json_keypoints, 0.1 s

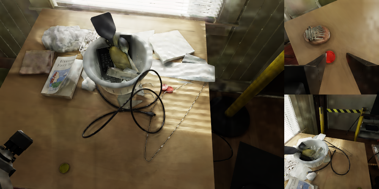R 261 488 40, 27 48 -83, 88 -48 1, 42. Camera 152 2 765, 49 6 -87, 12 -99 0
{"arm": {"points": [228.4, 429.9, 139.9, 233.6, 502.9, 39.9, 288.0, 473.1, 40.2]}}

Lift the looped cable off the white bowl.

{"arm": {"points": [290.6, 379.5, 173.5, 310.5, 448.3, 72.2, 356.9, 405.5, 71.9]}}
